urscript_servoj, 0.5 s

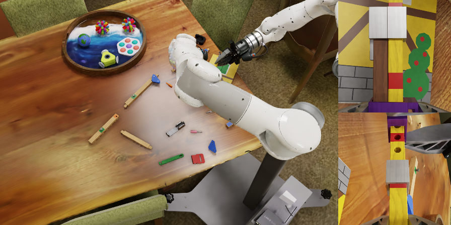R joints 2 -38 -57 -78 -22 -37 -44, 459 -112 102, 30 91 -30, 29 22 93, 12. L joints -16 -71 45 -76 -97 35 -40, 422 -19 97, -17 -46 -87, -86 -36 35, 30. Camera -33 693 1204, 36 -36 -86, -71 -70 0
servoj([0.0352, -0.6666, -1.0025, -1.3680, -0.3841, -0.6477, -0.7738]) # right
rq_move(218) # right
servoj([-0.2821, -1.2416, 0.7786, -1.3274, -1.6949, 0.6105, -0.7060]) # left
rq_move(160) # left

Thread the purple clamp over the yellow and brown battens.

rq_move(255) # right
servoj([-0.2751, -1.2627, 0.7721, -1.3020, -1.7005, 0.6200, -0.7134]) # left
rq_move(255) # left
